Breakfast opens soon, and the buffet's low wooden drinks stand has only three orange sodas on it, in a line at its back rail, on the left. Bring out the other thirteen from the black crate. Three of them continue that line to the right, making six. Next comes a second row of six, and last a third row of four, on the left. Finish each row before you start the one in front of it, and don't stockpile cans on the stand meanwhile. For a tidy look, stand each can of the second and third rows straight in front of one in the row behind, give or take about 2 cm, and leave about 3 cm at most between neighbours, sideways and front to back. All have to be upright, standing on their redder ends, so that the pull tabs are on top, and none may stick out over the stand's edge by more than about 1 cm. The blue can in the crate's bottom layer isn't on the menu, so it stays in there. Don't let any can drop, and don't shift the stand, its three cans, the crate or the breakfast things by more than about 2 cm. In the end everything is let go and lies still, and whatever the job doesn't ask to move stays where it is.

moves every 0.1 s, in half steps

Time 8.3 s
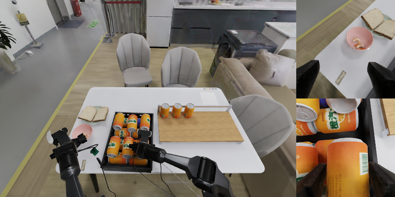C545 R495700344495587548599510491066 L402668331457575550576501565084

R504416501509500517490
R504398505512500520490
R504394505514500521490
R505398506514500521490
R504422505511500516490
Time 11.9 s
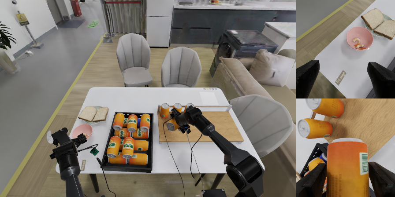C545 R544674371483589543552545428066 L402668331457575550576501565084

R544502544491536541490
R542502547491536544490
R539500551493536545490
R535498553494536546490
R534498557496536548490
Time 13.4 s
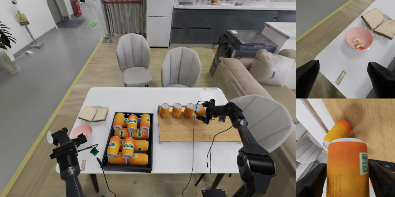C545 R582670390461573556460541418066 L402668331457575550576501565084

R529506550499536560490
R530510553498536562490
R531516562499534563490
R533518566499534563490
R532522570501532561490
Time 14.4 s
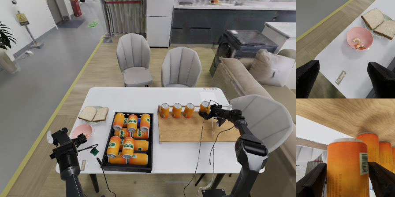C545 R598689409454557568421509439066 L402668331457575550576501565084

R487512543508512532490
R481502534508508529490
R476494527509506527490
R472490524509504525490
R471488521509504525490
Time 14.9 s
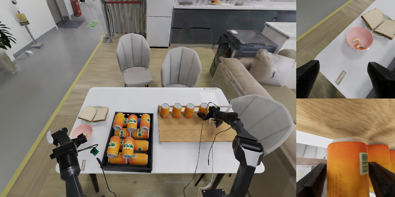C545 R599697413456556570418507443066 L402668331457575550576501565084

R474482518509504525490
R473480515507502523490
R475482513507502523490
R476484512506502525490
R475486513507502523490
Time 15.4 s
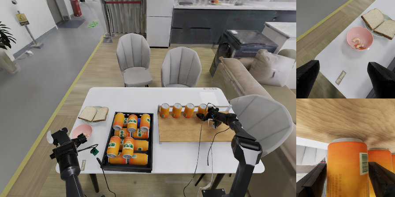C545 R599700414456556570419507443066 L402668331457575550576501565084

R476480512507504523490
R474474510507504523490
R475476509506504525490
R475476506506502525490
R475476506506502525490
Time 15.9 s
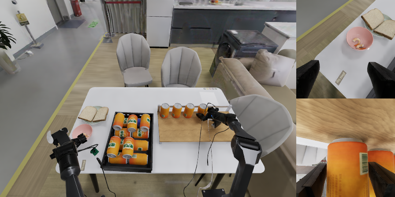C545 R599700415456555571418508443066 L402668331457575550576501565084

R475476506505502526490
R476476504504502524490
R479476504504502521490
R484478505503502515490
R491482505503500510490
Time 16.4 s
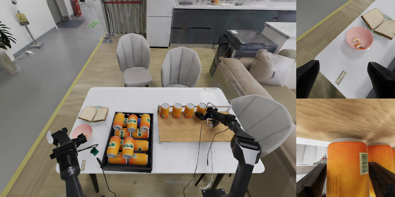C545 R596699415453551572417502444066 L402668331457575550576501565084

R496486502502500507490
R499490502
R502492504
R503494502
R503496502
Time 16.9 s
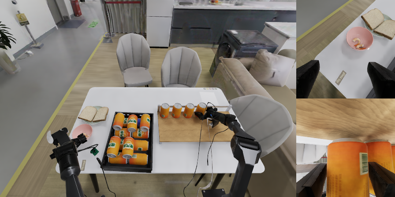C545 R595698415451549572417500444066 L402668331457575550576501565084

R504496501
hold
hold
hold
hold
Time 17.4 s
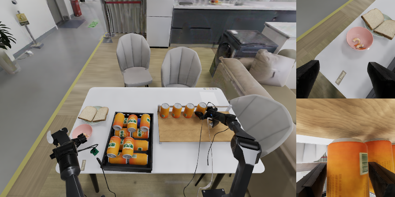C545 R595697416451549573417500444066 L402668331457575550576501565084

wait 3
R501504498
R502508497
R502512497
R502518494
R499522494
R499526494
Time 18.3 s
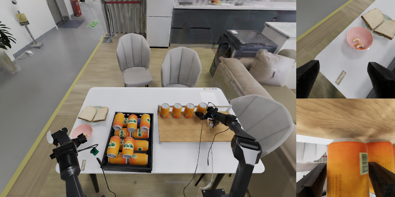C545 R596698415452548573417501444066 L402668331457575550576501565084

R498522496497500500514
R498518496497500500507
R500514497497500500505
R499518494
R499524494
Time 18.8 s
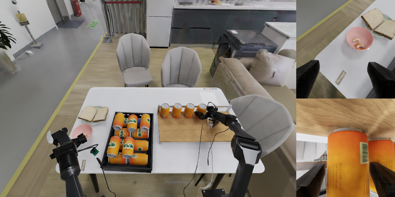C545 R596697416451547574417501444073 L402668331457575550576501565084

R501526493
R512516474
R527506455
R538494438497498498500
R540484429
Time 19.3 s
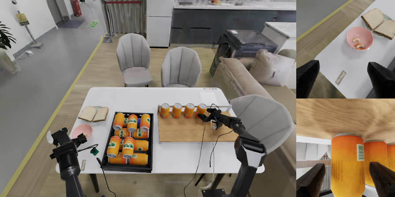C545 R601696409452548573417501445073 L402668331457575550576501565084

R523486422496492495500
R508492418496488495500
R480496421495482494500
R459498425495478494500
R439502435493474492500
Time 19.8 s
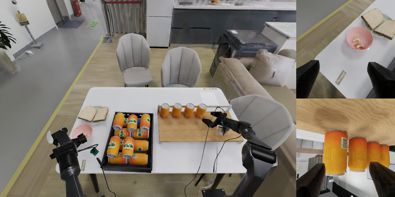C545 R601689395448550570422505438073 L402668331457575550576501565084

R429504442493472492500
R417508451495470491500
R412512454493470489500
R411514459493470489500
R411516461493468489500
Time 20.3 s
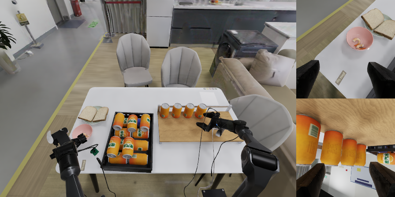C545 R585685386439554559436512424073 L402668331457575550576501565084

R413518465491468488500
R413520465493468487500
R415518469494468485500
R414516474496468482500
R416514478500466480500
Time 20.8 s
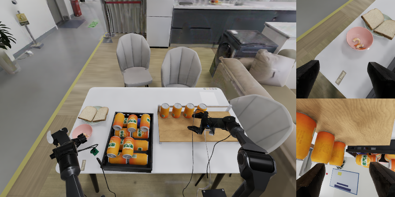C545 R567684379433560544458518411073 L402668331457575550576501565084

R416514481502466478500
R418514485504464475500
R419514488505464474500
R419514490506466472500
R421518494509466472500
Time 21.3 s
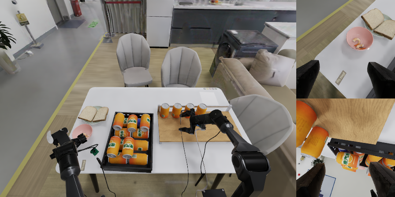C545 R549680375433568530488530405073 L402668331457575550576501565084

R421520497510468470500
R423522498513468470500
R423518501516470469500
R425516502519472469500
R425514502522472469500
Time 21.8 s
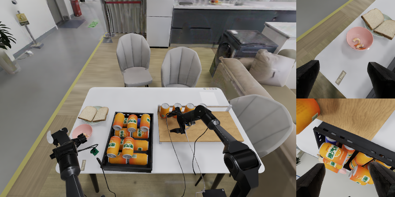C545 R532678371440577521520539410073 L402668331457575550576501565084

R422514503523472470500
R423514501526474470500
R423516498528474471500
R424518497529476469500
R424520494532476469500
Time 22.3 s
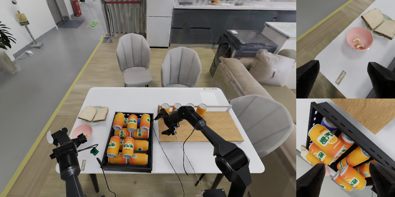C545 R517677365450585520547545424073 L402668331457575550576501565084

R425524492533476467500
R425524492535476469500
R426524491536474470500
R427524489539474469500
R428524485540474471500
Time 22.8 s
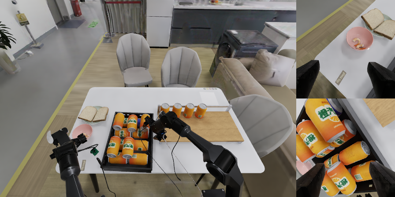C545 R502680357464590525570544444073 L402668331457575550576501565084

R428522485542474472500
R428520482544474473500
R426516481544474476500
R429514478546472477500
R427512476547472478500
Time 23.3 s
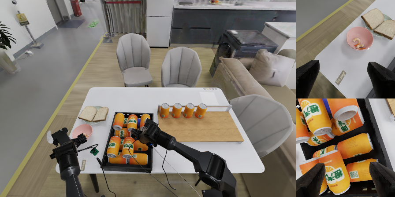C545 R490684346474590536587538467073 L402668331457575550576501565084

R446506494538480487500
R450502496537480488500
R451500498536480490500
R454498500536480490500
R456498498533480493500
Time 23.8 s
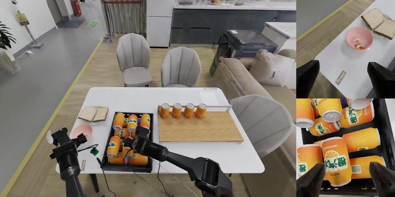C545 R483685339478587544593533482073 L402668331457575550576501565084

R459496501532482495500
R464496505531484496500
R465498509528486496500
R467498510528486496500
R469500511528486496500
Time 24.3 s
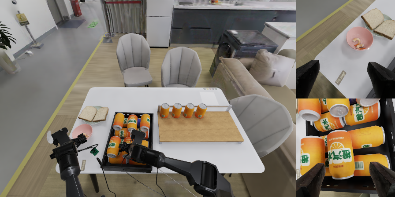C545 R480685335478585549595531490073 L402668331457575550576501565084

R468498508527486498500
R468498508527486498500
R470498510525486497500
R473500515522488497500
R477500520521490499500
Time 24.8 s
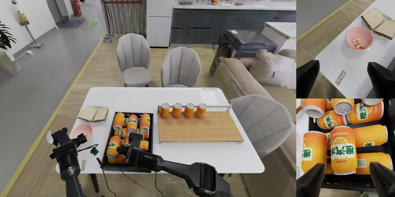C545 R478686333478583551595529493073 L402668331457575550576501565084

R480496522520490500500
R480494522520490500500
R480494522520490500500
R481494521520492500500
R485492516517492501500
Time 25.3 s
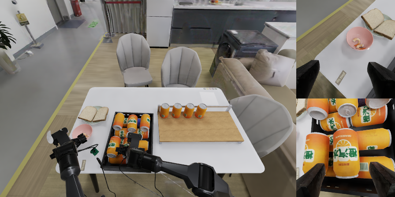C545 R476686335476580555595530498073 L402668331457575550576501565084

R491492511510496500500
R497496508
R501498506
R500496503
R500494503
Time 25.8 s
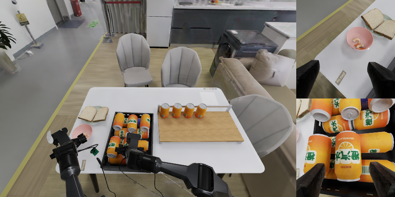C545 R475686336476579557596529500073 L402668331457575550576501565084

R499496502
R499496502
R500496500
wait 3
R498516503500500497500
R495534506501500493500
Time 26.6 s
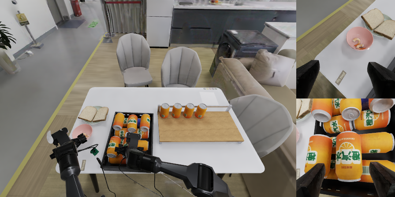C545 R475686336476579557596529500073 L402668331457575550576501565084

R494544508499500492500
R492544507499500492500
R492536507499498494500
R494530508499498494500
R494524508
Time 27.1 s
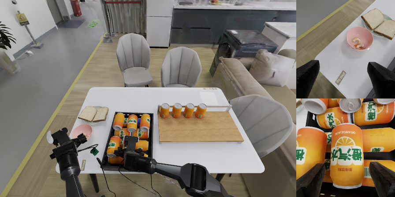C545 R473695336480581556597524501073 L402668331457575550576501565084

R495522509500500497500
R497520510500502497500
R497518510
R498516509500502497500
R501514508
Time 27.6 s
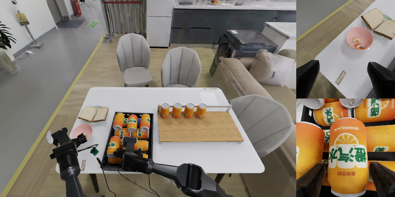C545 R472700337481581555598522501073 L402668331457575550576501565084

R501510508
R501508508500500497500
R502502507
R504498505
R505498504
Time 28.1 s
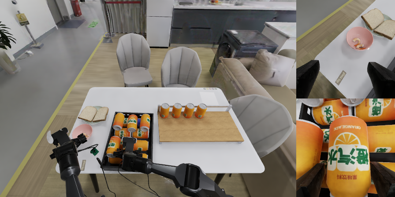C545 R472701337482582555598520502073 L402668331457575550576501565084

R505498504
R505498504
R505498504500502500460
R503498502500502500460
R502498501500502500460
R502498501500502500460
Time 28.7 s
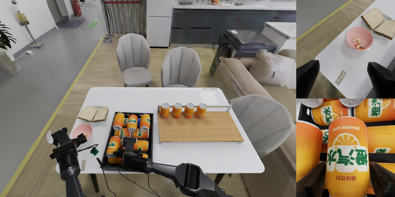C545 R472701338482582555598520501065 L402668331457575550576501565084

R502498501500502500460
R503480502502502504490
R506464502502502507490
R509444502504502511490
R510424503505502514490
R509406505507502518490
R509396505508500519490
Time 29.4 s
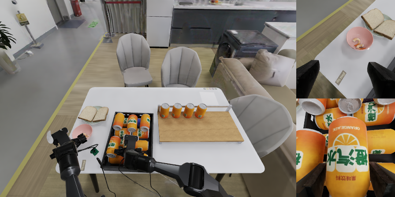C545 R474694338480580556597524500065 L402668331457575550576501565084

R510398503508500519490
R512404501508500519490
R507430501506498515490
R502454501505498509490
R498470503505498506490
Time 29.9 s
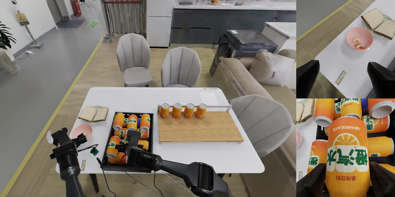C545 R475683338475578558595531500065 L402668331457575550576501565084

R496476502504498505490
R494474501504498505490
R494474501505498506490
R494476501504498505490
R494478501504498505490
R494482501504498505490
R494488501
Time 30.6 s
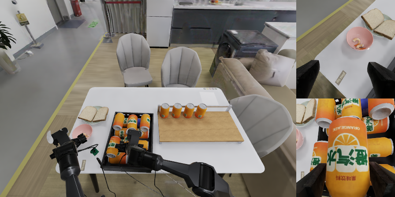C545 R476681338474577558595532500065 L402668331457575550576501565084

R494492501
R494498501
R496498499
hold
hold
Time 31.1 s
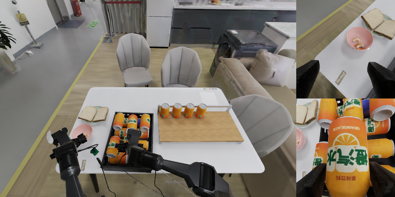C545 R475680339473576559594533501065 L402668331457575550576501565084

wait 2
R518496519496506502490
R536492538494512505490
R552490553492518507490
R563492562489522507490
R566496559487522507490
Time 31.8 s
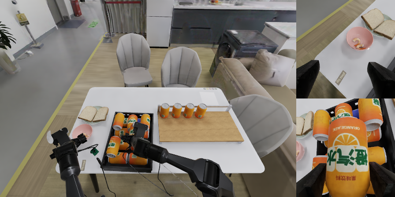C545 R483677347475576560592537490065 L402668331457575550576501565084

R567498554487522507490
R566498549485522509490
R566500549485522509490
R566500546487522510490
R568502543487522510490
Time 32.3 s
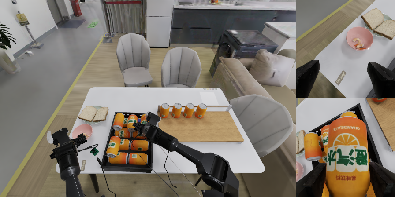C545 R497673359480578559586542473065 L402668331457575550576501565084

R569502541486522512490
R568502540486522512490
R568502540486522515490
R567502537486522515490
R569504535486524515490
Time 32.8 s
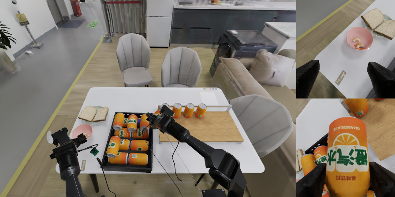C545 R513670368483580557577547456065 L402668331457575550576501565084

R567504534488524516490
R567504531487524517490
R567506531487524517490
R566506529487522520490
R568506527487524520490
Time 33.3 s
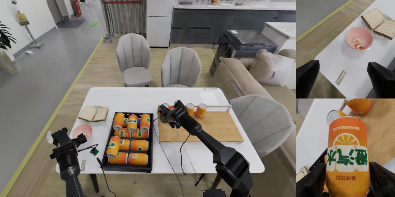C545 R529666376486581556562552441065 L402668331457575550576501565084

R568506527487524520490
R565506527487524523490
R566506526489524524490
R566508523488524526490
R564508525489526527490
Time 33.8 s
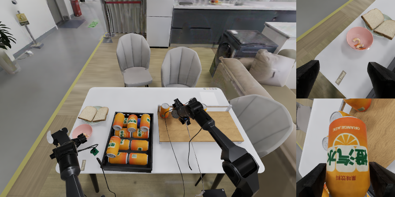C545 R546664382487582556543555428065 L402668331457575550576501565084

R562508525490526530490
R560508527490526533490
R558506527491526534490
R556504528493526535490
R555500530493526538490
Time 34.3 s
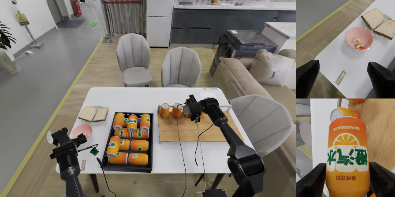C545 R563662387486582555518557420065 L402668331457575550576501565084

R555496533497526540490
R554490534500526543490
R553486536503526542490
R553482539504526544490
R554480542506526545490
